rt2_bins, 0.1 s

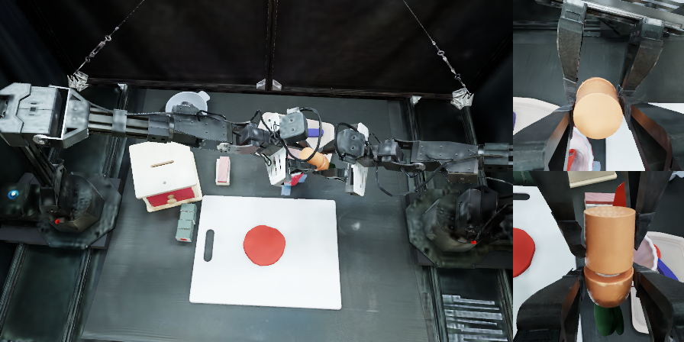R 87 -123 193, 19 79 -58, 98 -10 19, 39. L 83 -101 220, 11 -84 -54, -99 -12 -1, 36. Camera -310 3 958, 43 2 -90, 5 -100 1

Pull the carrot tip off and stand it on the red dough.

0 128 128 128 128 128 128 255 127 131 132 128 128 128 255
